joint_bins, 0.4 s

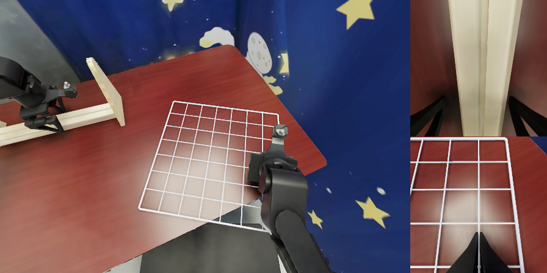R joints 13 3 26 -119 14 -33 69, 419 -139 13, 64 -11 -76, -17 -99 0, 2. L joints 52 -55 -56 55 34 -73 -48, 551 465 22, 2 -4 -100, -95 -30 -1, 79. Torso joints 100. Base. Camera 219 24 476, 51 -1 -86, -1 -100 0

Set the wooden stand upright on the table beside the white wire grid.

128 128 128 128 128 128 128 0 132 128 115 128 128 133 136 82 128 128 128 128
